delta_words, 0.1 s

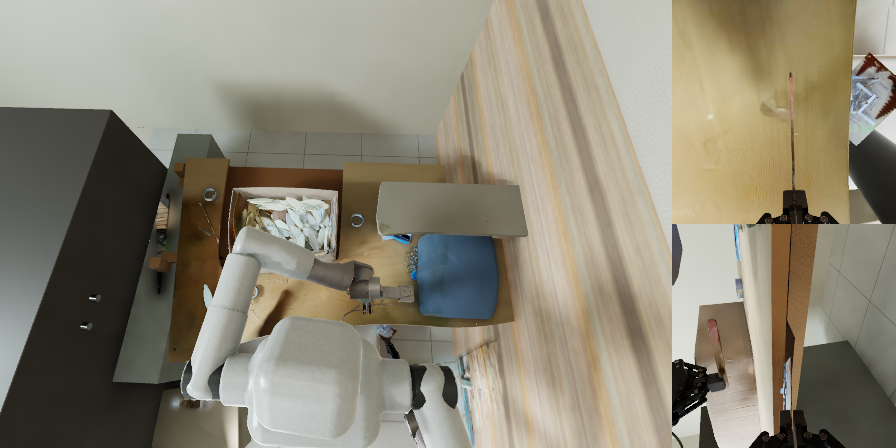R 168 1209 33, -31 20 93, 0 98 -21, 2. L 98 1145 151, 11 99 -7, 0 -7 -100, 1. Camera 1204, -1 93 37, 100 1 0

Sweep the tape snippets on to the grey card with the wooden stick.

R right 0 tipaway 0 close 2 L up 2 away 4 tipaway 0 close 1
